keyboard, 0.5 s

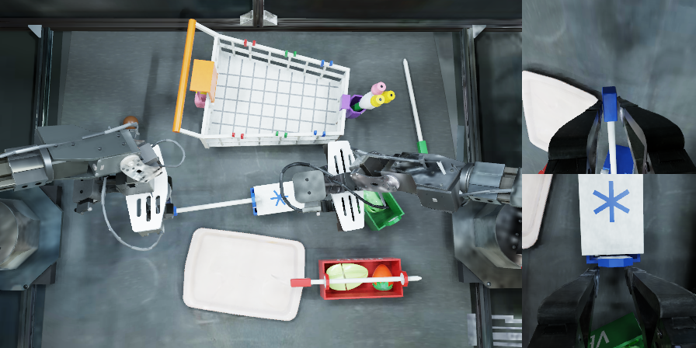R 107 815 74, -47 88 -7, -14 0 99, 23. L -162 787 40, 5 94 -33, -13 33 93, 13. Camera 862, 1 99 14, 100 -1 0

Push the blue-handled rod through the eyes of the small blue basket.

R> x1 L> d45 w7 x13
